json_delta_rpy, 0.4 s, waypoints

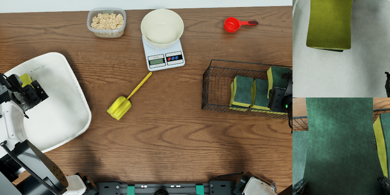R 301 -380 151, 63 -10 -77, -16 -99 -1, 51. L 308 459 128, 42 21 -88, 56 -82 7, 90. Camera 17 26 915, 34 3 -94, -1 -100 -4

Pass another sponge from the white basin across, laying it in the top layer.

{"right": {"position": {"x": -5.0, "y": -1.3, "z": -7.3}, "rotation": {"roll": 0.0, "pitch": 0.5, "yaw": -1.4}, "grip": 0.51}, "left": {"position": {"x": 3.3, "y": 19.1, "z": 3.4}, "rotation": {"roll": 3.7, "pitch": 1.8, "yaw": -1.1}}}
